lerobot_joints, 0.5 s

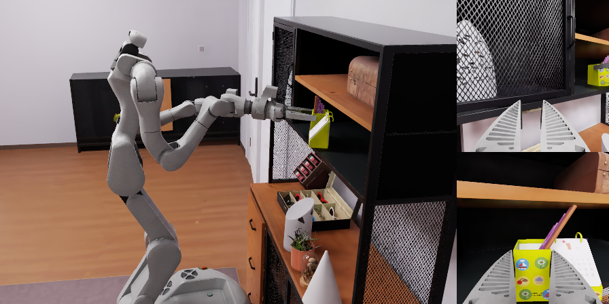R joints -68 1 -14 -139 4 -55 -40, 504 -275 568, 92 -39 -8, -40 -92 0, 71. L joints 88 14 -10 -126 -18 17 -29, 455 147 487, 87 -50 4, -50 -87 -1, 38. Base. Camera -207 -1864 1039, 21 91 -34, 97 -23 0
{"right_j1.pos": -68.3, "right_j2.pos": 1.4, "right_j3.pos": -14.1, "right_j4.pos": -139.1, "right_j5.pos": 3.5, "right_j6.pos": -54.7, "right_j7.pos": -40.4, "right_grip.pos": 59, "left_j1.pos": 88.3, "left_j2.pos": 14.4, "left_j3.pos": -9.7, "left_j4.pos": -126.1, "left_j5.pos": -17.9, "left_j6.pos": 16.7, "left_j7.pos": -29.1, "left_grip.pos": 32, "forward.pos": 0.0, "left.pos": 0.0, "turn_left.pos": 0.0}

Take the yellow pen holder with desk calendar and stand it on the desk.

{"right_j1.pos": -73.6, "right_j2.pos": -1.2, "right_j3.pos": -13.5, "right_j4.pos": -146.3, "right_j5.pos": 5.0, "right_j6.pos": -56.2, "right_j7.pos": -37.5, "right_grip.pos": 25, "left_j1.pos": 90.6, "left_j2.pos": 16.5, "left_j3.pos": -12.6, "left_j4.pos": -126.4, "left_j5.pos": -19.1, "left_j6.pos": 18.0, "left_j7.pos": -31.7, "left_grip.pos": 37, "forward.pos": -0.2, "left.pos": 0.0, "turn_left.pos": 0.0}
